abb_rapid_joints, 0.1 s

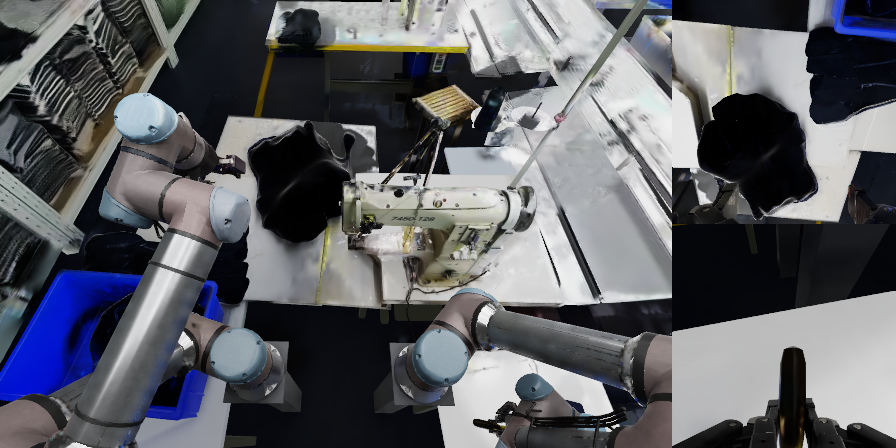R joints -43 -48 144 -168 -100 -31, -120 -482 -80, 6 33 -94, 98 -18 0, 23. L joints 72 -127 113 -102 -82 -16, 368 291 516, 46 0 -89, -2 100 -1, 87. Camera -157 5 1097, 55 1 -83, 1 -100 0
T_ROB_R: MoveAbsJ [-43.1,-48.2,143.6,-168.1,-100.5,-30.5], vmax, fine, tool0;
T_ROB_R: g_MoveTo 22.8;
T_ROB_L: MoveAbsJ [72.4,-126.8,112.5,-101.6,-82.1,-16.4], vmax, fine, tool0;
T_ROB_L: g_MoveTo 87.2;

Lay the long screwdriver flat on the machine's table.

T_ROB_R: MoveAbsJ [-40.6,-58.5,144.1,-157.9,-99.7,-28.2], vmax, fine, tool0;
T_ROB_R: g_MoveTo 0.0;
